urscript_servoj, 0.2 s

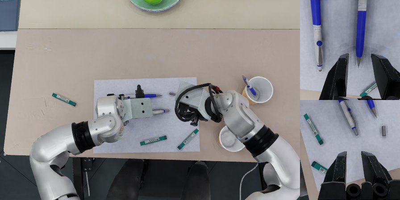R joints -62 -59 49 -4 42 49 53, 278 -73 61, -1 58 -81, 94 -27 -20, 19. L joints -70 45 -66 -13 1 78 -71, 269 92 21, 3 -7 -100, -99 -15 -2, 30. Camera 164 -25 864, 18 5 -98, 3 -100 -5
servoj([-1.0854, -1.0217, 0.8582, -0.0708, 0.7383, 0.8512, 0.9252]) # right
rq_move(195) # right
servoj([-1.2189, 0.7835, -1.1552, -0.2334, 0.0097, 1.3548, -1.2381]) # left
rq_move(163) # left

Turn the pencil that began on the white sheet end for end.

rq_move(192) # right
servoj([-1.1940, 0.7651, -1.1543, -0.2076, 0.0197, 1.3276, -1.2106]) # left
rq_move(165) # left
